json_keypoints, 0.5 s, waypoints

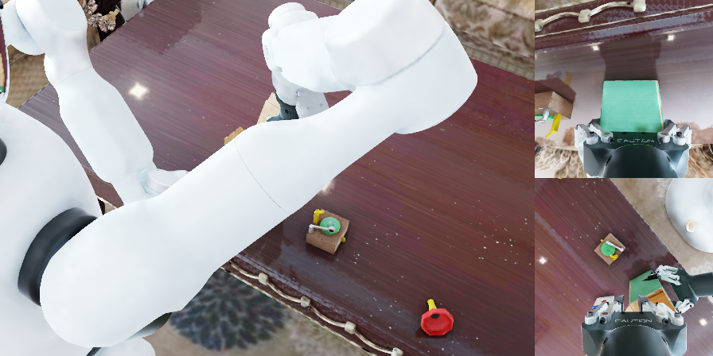R 484 -122 210, 12 10 -99, -75 66 -3, 24. L 481 -39 54, 80 -15 -58, 19 98 0, 89. Camera -165 -493 1064, 52 34 -78, 54 -84 0
{"right": {"points": [468.5, -134.2, 327.9, 500.3, -136.4, 210.1, 466.8, -107.1, 209.0]}, "left": {"points": [385.0, -20.3, 123.0, 491.5, 14.8, 53.8, 471.3, -92.2, 54.1]}}

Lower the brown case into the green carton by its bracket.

{"right": {"points": [478.2, -169.9, 290.3, 506.3, -163.4, 171.7, 465.2, -147.8, 171.0]}, "left": {"points": [384.8, -20.4, 122.9, 487.6, -5.4, 53.9, 475.0, -72.2, 54.0]}}
